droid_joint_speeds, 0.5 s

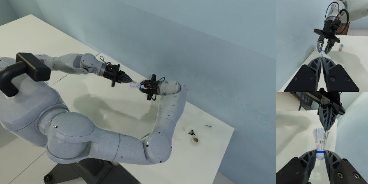R joints -37 -41 37 -75 27 -31 73, 466 -116 175, -3 86 -52, 77 34 53, 22. L joints 48 -44 -32 -121 -49 37 1, 429 -58 217, 51 -74 -44, -86 -49 -17, 0. Camera 1 -465 883, 47 38 -80, 64 -77 1

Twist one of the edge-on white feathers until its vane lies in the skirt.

[0.00, 0.00, 0.00, 0.00, 0.00, 0.00, 0.00, 1.00, -0.50, 0.15, 0.56, 0.00, 1.23, -0.39, -0.53, 1.00]
